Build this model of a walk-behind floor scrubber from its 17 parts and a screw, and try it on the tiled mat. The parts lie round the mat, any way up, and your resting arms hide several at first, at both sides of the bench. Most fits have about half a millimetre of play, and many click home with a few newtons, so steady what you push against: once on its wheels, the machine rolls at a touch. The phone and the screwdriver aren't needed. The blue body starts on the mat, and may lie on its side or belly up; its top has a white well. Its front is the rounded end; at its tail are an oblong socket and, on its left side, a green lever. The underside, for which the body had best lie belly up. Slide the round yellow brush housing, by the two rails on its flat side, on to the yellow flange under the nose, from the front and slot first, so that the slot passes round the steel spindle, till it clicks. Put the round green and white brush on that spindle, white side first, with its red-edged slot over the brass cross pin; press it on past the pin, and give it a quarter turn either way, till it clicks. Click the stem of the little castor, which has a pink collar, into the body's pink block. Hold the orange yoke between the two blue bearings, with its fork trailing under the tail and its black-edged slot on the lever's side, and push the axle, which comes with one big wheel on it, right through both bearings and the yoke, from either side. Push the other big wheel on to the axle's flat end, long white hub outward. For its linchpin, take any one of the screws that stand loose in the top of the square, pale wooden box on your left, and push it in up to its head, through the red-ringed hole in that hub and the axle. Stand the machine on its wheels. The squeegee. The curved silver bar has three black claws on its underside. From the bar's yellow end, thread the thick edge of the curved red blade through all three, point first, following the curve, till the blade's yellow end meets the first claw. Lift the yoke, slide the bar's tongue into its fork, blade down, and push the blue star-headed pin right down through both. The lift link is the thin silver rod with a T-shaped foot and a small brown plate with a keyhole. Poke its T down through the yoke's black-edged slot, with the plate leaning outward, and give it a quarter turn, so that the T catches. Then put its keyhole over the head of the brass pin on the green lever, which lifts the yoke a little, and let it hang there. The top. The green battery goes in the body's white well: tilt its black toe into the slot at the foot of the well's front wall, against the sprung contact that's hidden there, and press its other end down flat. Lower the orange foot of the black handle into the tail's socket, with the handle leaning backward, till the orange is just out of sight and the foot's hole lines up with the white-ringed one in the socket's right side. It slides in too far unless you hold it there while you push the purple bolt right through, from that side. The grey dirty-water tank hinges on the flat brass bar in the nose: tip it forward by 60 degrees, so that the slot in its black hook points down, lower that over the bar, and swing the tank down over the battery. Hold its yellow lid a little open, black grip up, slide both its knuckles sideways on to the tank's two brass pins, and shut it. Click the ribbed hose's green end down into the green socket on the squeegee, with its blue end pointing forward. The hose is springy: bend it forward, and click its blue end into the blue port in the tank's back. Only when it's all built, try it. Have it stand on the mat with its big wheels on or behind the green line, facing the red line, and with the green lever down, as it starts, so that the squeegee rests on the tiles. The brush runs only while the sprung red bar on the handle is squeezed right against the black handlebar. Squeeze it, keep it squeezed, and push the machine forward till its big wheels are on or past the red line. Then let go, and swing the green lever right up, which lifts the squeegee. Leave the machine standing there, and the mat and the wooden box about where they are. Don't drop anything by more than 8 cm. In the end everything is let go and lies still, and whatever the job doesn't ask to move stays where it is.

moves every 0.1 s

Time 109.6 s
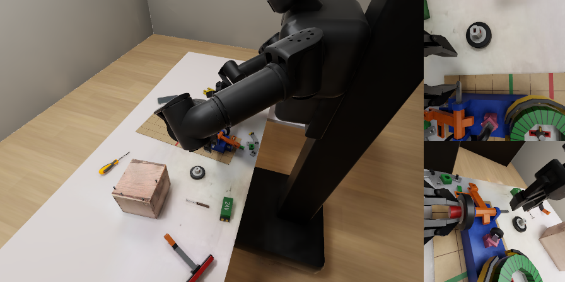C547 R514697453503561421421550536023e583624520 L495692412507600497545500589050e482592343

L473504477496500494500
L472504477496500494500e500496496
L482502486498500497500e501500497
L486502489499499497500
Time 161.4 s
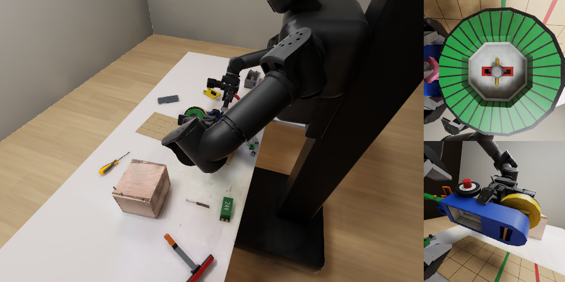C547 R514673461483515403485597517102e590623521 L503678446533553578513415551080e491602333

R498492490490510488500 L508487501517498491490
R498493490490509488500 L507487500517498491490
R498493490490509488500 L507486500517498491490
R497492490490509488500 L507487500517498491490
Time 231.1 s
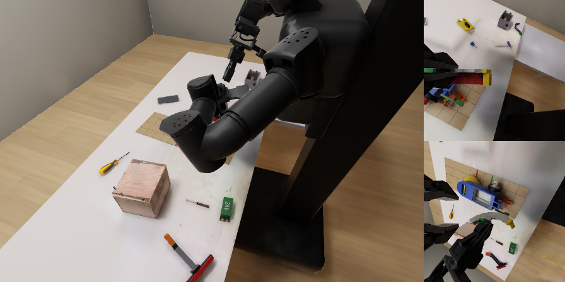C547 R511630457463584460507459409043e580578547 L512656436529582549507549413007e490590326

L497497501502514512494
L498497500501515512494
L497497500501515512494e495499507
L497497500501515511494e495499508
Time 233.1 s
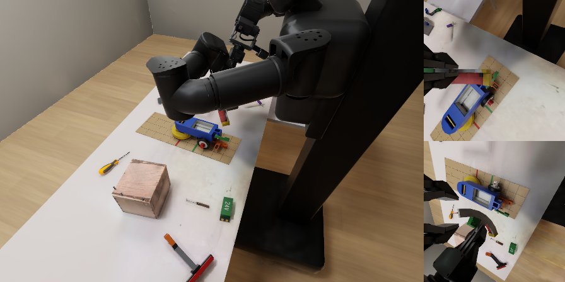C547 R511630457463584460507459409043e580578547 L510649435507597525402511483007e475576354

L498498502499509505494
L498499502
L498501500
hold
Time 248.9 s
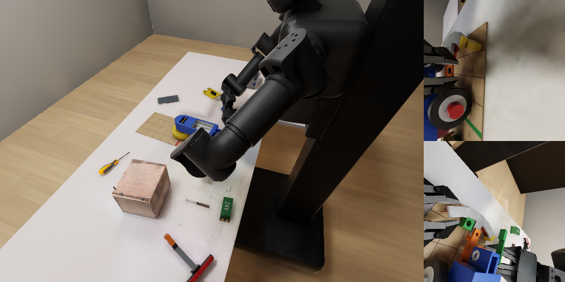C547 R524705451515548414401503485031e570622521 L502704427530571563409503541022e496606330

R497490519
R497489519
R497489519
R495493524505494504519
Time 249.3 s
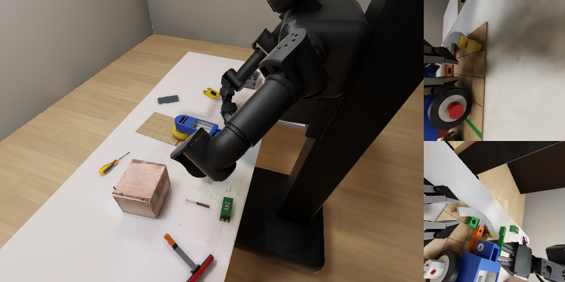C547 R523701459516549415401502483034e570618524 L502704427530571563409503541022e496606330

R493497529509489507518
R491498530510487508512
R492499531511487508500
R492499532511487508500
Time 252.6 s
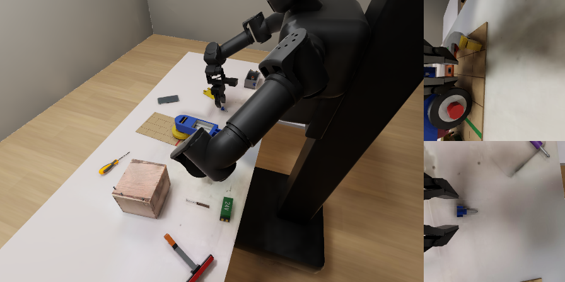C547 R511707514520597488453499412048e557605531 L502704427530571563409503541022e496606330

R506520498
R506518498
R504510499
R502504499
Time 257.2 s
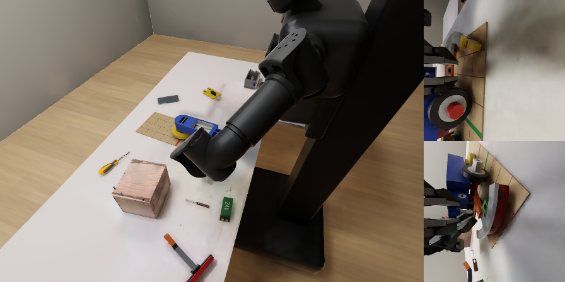C547 R516690436422553467537497407023e589620524 L502704427530571563409503541022e496606330

R492504496
R492504497
R493504498
R493503498
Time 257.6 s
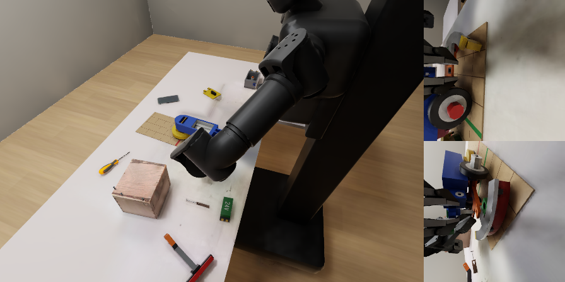C547 R514692435422552467537497407023e588622523 L502704427530571563409503541022e496606330

R493503498
R496502498
hold
hold
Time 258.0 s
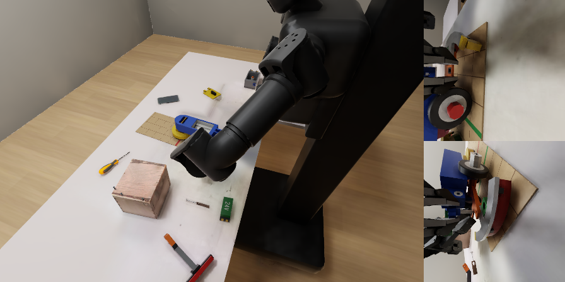C547 R513692434421552467537497407023e587622522 L502704427530571563409503541022e496606330

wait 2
R501501500
R501502500
R501503500
R501503499
R501504499
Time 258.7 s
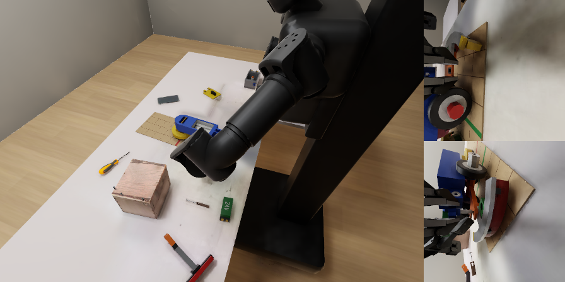C547 R513694434421553467537497407023e587623521 L502704427530571563409503541022e496606330

R501504499
R501504499
R501503499
R501503500
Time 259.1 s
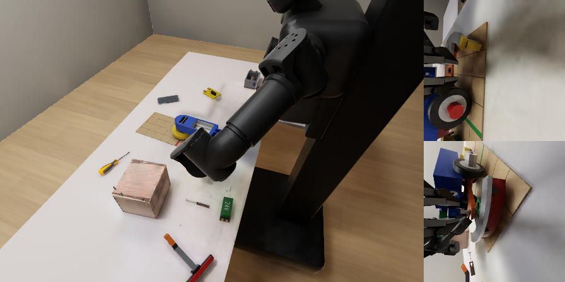C547 R513695434421552467537497407023e587623521 L502704427530571563409503541022e496606330

R501502500
hold
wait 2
R501504500
R501507500
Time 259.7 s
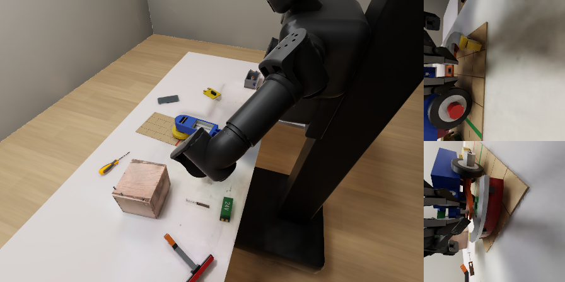C547 R513696434421552467537497407023e587624520 L502704427530571563409503541022e496606330

R501505500
R501505500
R501507500
R501505500
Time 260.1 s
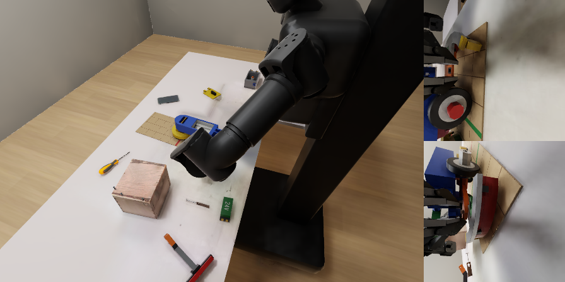C547 R513698434421552467537497407023e587625519 L502704427530571563409503541022e496606330

R501503500
R501503500
R501504500
R501504500
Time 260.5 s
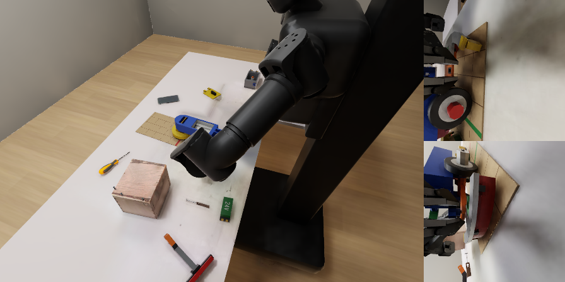C547 R513699434421552467537497407023e587625519 L502704427530571563409503541022e496606330

R500502500
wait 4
R500500500
R500500500500500500514 L500500500500500500514
R500499500500500500507 L500500500500500500509
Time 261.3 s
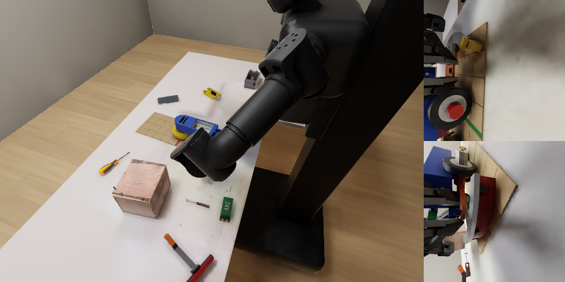C547 R513700434421552467537497407027e587625519 L502704427530571563409503541026e496606330

R500499500500500500505 L500500500500500500507
hold
hold
hold
R505496503 L498494494
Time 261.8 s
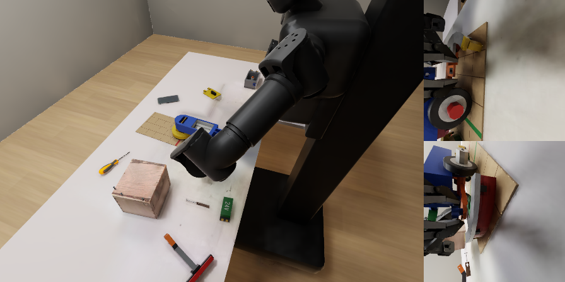C547 R513699434421552467537497407030e587625519 L502703426531571563409503541030e496605329

R511492506 L495487489
R516490507 L491483485
R518489506 L491482484
R518489506 L491482484
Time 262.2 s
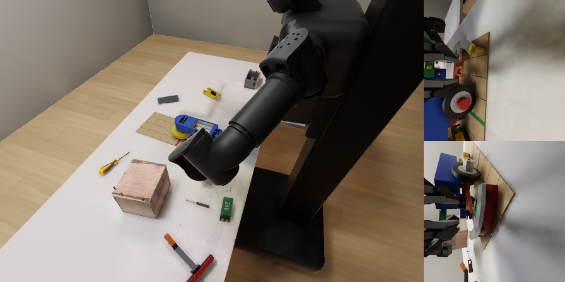C547 R519695437421552467537498407030e590621523 L499697420531572563409504541030e497600323

R518490506 L491481485
R511494504 L497488491501496493500
R505498501 L503496497501491486500
L506501497500489485500
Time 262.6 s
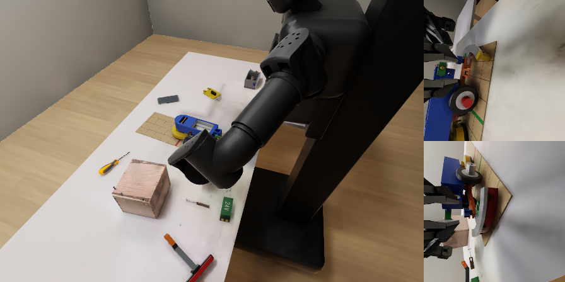C547 R522693438421552467537497407030e592619525 L499693417534567566407515533030e498598320

L507501496500490485500
L507501496501490484500
L506502496501489484500
L506503495500489484500
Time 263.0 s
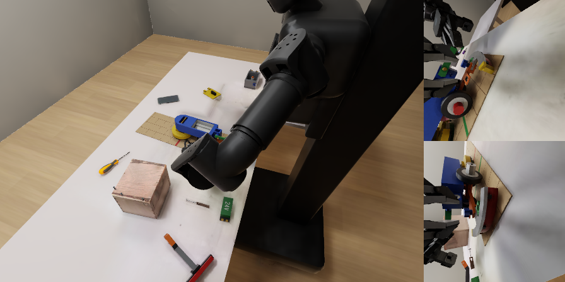C547 R523693438421552467537497407030e592619525 L501693416538557573409537518030e500600319

L506502496500490484500
L506501496501490485500
L506501497501489485500
L507502495501489484500
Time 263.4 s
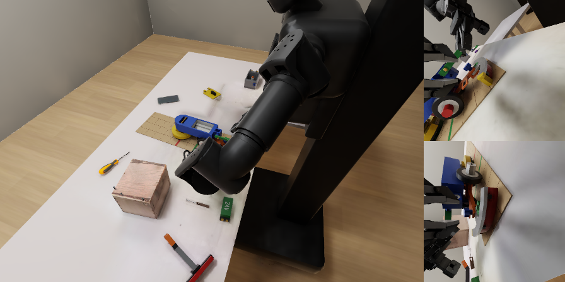C547 R523693438421552467537497407030e593619525 L504693415538547580418558505030e502602318

L506501495501490484500
L504500494500490484500
L502499493500489485500
L501499492501489485500
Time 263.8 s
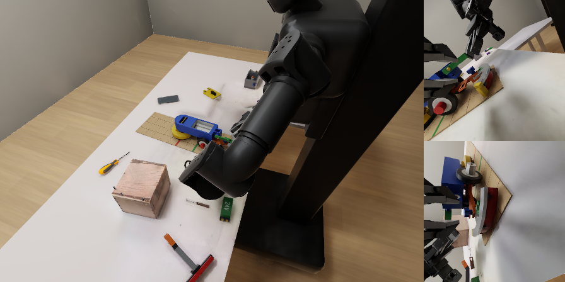C547 R523693438421552467537497407030e593619525 L505692413535537586434575495030e505603317

L501498492501489484500
L500498492501489484500
L501498492501489485500
L501499492501489485500
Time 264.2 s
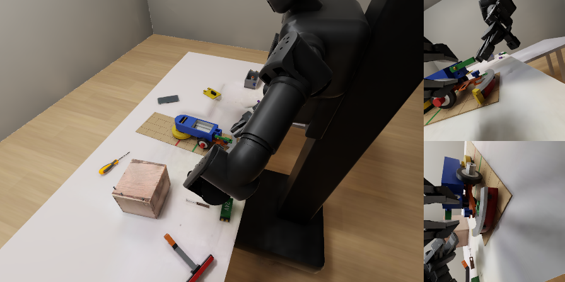C547 R523693438421552467537497407030e593619525 L505690410527527592455588487030e507604315

L501498492501490484500
L501499491501490484500
L500498492501489485500
L500499491501489485500
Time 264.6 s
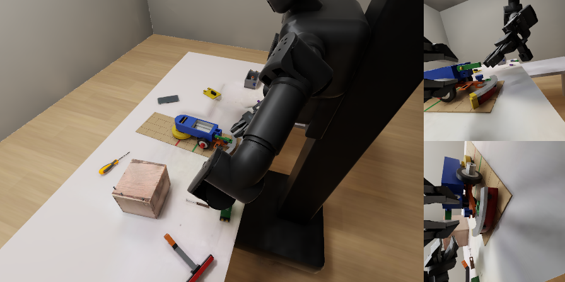C547 R523693438421552467537497407030e593619525 L504689408517520596479596484030e510604314

L500498491502489485500
L499499490501489485500
L498500489501489485500
L497500489501488485500
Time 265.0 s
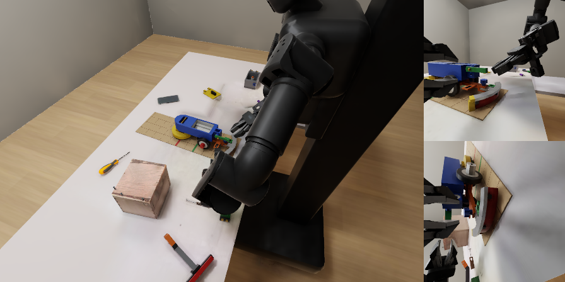C547 R523693438421552467537497407030e593619525 L503688404504515599504599485030e512604312

L497500489501488485500
L498500489502488485500
L497500489502488485500
L498500489501489485500
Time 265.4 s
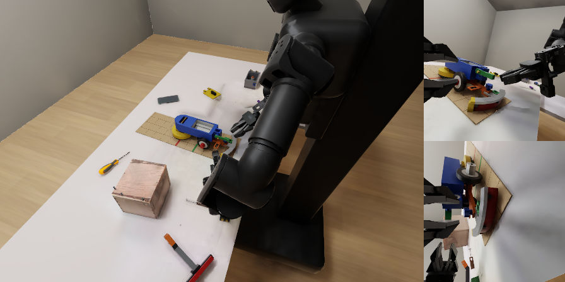C547 R523693438421552467537497407030e593619525 L501687400489513599528595490030e514604310

L497500489501488485500
L497500489502488486500e511500494
L499500488502488486500
L497502486501487485500
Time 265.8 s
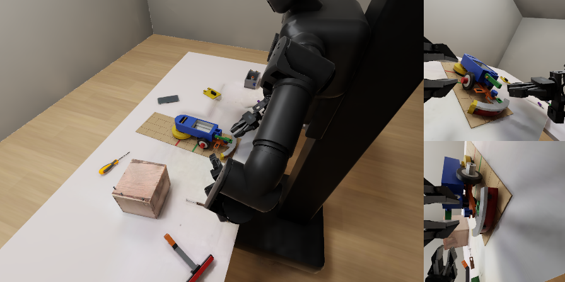C547 R523693438421552467537497407030e593619525 L499687395474515595549587500030e518604308

L498502487501488485500
L498502487501488486500
L499503486501487486500
L499503486501487486500
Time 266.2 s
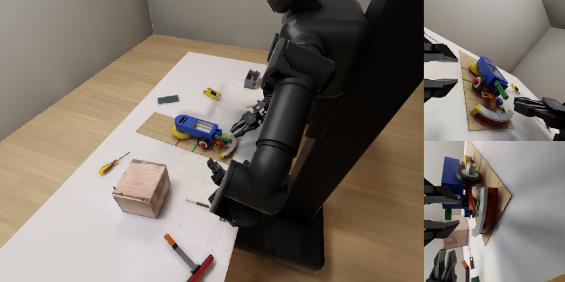C547 R523693438421552467537497407030e593619525 L496688390459520589565575513030e520602306

L499503486501488486500
L499503486501488486500
L499503486501487486500
L500503486502487486500
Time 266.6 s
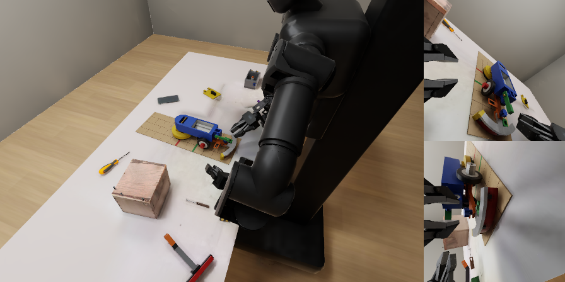C547 R523693438421552467537497407030e593619525 L494689384447528580574561529030e522600304

L500503486502487486500
L501504485500487486500
L502504484500487487500
L502505484500487487500
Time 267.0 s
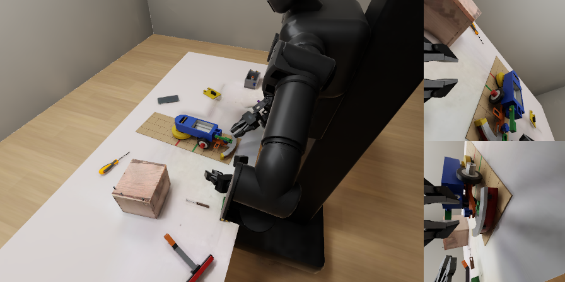C547 R523693438421552467537497407030e593619525 L493691377438538568577545545030e524597301

L502505484501487486500
L502504484501487487500
L502505484500487487500
L502505485500487486500
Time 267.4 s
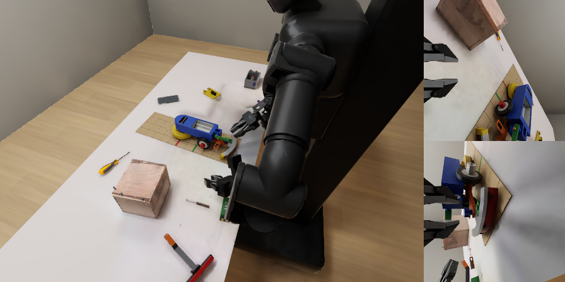C547 R523693438421552467537497407030e593619525 L493693370434551555574530561030e525593300

L502504485500486487500
L503504484500486487500
L504505484500487487500
L504505484499487487500
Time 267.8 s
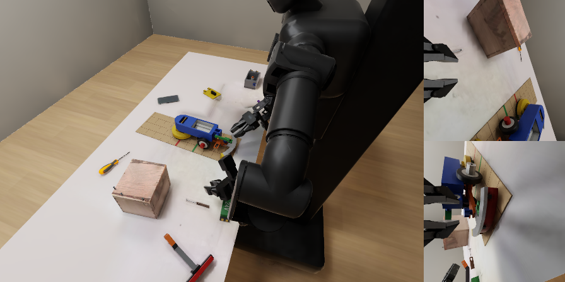C547 R523693438421552467537497407030e593619525 L493695363435564541564517575030e525589298

L506505485498486487500
L506504486499487487500
L505504486499487487500
L503503486499488489500
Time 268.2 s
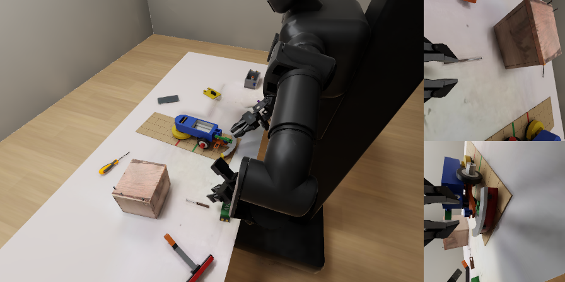C547 R523693438421552467537497407030e593619525 L496697356442577527549507587030e525585296

L502502491500490491500
L501502492499492493500
L500500496500496496500
L500500496500496497500
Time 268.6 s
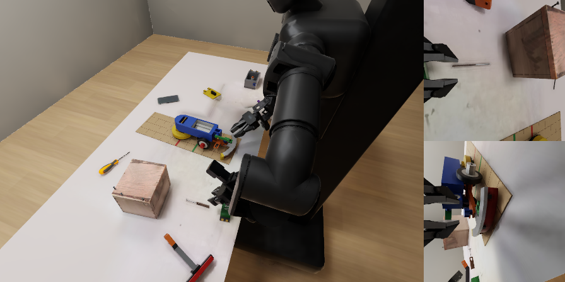C547 R523693438421552467537497407030e593619525 L497698353447582520541504591030e525583296

L501501494499494495500
L501501494499494495500
L499501495500494495500
L500501495500495495500
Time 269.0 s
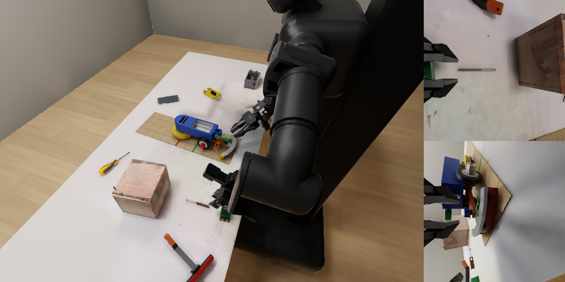C547 R523693438421552467537497407030e593619525 L498699350452587515532502595030e525581296

L499500498
hold
hold
hold
L493512503
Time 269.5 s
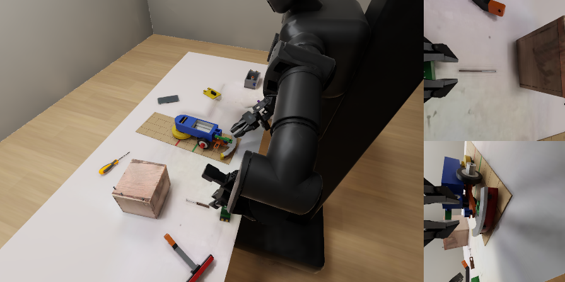C547 R523693438421552467537497407030e593619525 L497700350453587514531501595030e525582296

L486525504
L485525505
L487520503
L490516503
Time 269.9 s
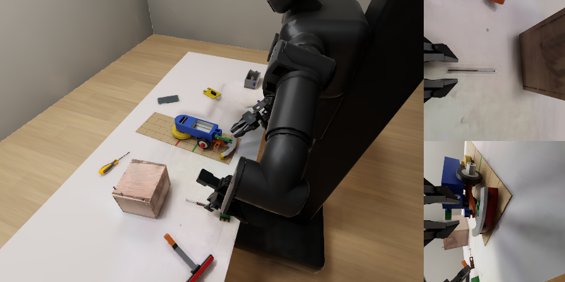C547 R523693438421552467537497407030e593619525 L492709351453587514531501595030e523589299

L491514502
L495508501
L498503500
L499501500500500500470
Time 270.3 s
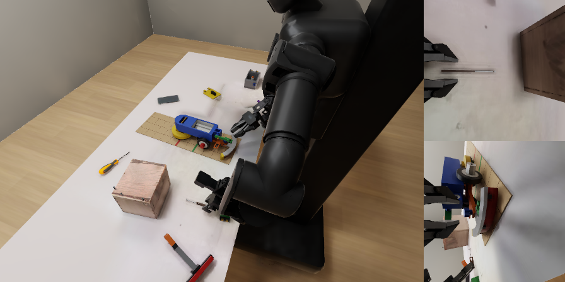C547 R523693438421552467537497407030e593619525 L490712352453587514531501595024e523592300

L499500500500500500470
L499500500500500500482
hold
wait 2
L500494500
